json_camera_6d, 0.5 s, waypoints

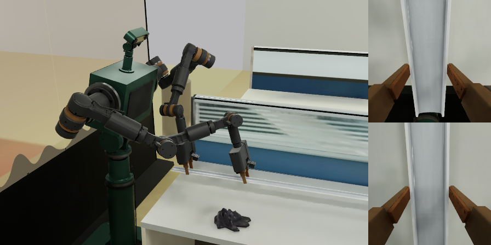R 266 239 1867, 27 93 23, -34 32 -89, 46. L 23 210 1944, 17 94 30, -34 34 -88, 46. Base. Camera 939, 0 -94 -34
{"right": {"position": [0.266, 0.239, 1.867], "rotation": [0.901, -0.163, -0.402, -0.337, 0.319, -0.886], "gripper": 0.046}, "left": {"position": [0.023, 0.210, 1.944], "rotation": [0.926, -0.045, -0.375, -0.339, 0.336, -0.879], "gripper": 0.046}, "base": [0.000, 0.000, 0.000]}

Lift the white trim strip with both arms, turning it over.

{"right": {"position": [0.270, 0.184, 1.846], "rotation": [0.900, -0.164, -0.404, -0.340, 0.317, -0.885], "gripper": 0.000}, "left": {"position": [0.027, 0.155, 1.924], "rotation": [0.925, -0.047, -0.377, -0.341, 0.336, -0.878], "gripper": 0.000}, "base": [0.000, 0.000, 0.000]}
